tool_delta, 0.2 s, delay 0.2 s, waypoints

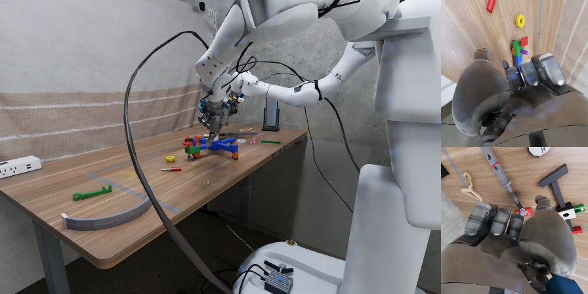R 33 238 1348, 16 99 -4, 22 -7 -97, 37, tips -52 -139 234, -48 -185 235, -20 -142 134, 1 -143 131, 21 -149 123. L -48 224 875, -54 84 4, 4 -2 100, 39, tips -68 141 220, -68 192 221, -32 149 122, -11 151 120, 9 157 112. Camera 329, 0 27 96, 100 0 0

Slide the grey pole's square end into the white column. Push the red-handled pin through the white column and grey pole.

R548467515498518538499t500500500i500501500 L542473587508495490499t500499500i500501500
